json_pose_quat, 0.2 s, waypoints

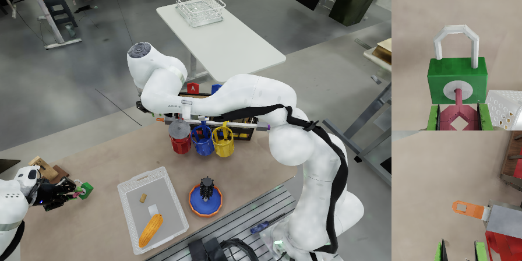R 638 -76 249, 17 -6 -98, -27 -96 1, 22. L 504 326 121, 13 -50 -86, 30 -80 52, 32. Camera 21 49 943, 53 -27 -80, -45 -89 0
{"right": {"position": [0.638, -0.076, 0.249], "rotation": [0.017, 0.987, -0.135, 0.087], "gripper": 0.022}, "left": {"position": [0.504, 0.326, 0.121], "rotation": [0.268, 0.949, 0.162, 0.022], "gripper": 0.032}}

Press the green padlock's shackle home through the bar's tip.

{"right": {"rotation": [0.016, 0.987, -0.135, 0.086]}, "left": {"position": [0.520, 0.300, 0.122], "rotation": [0.300, 0.948, 0.093, 0.059], "gripper": 0.000}}
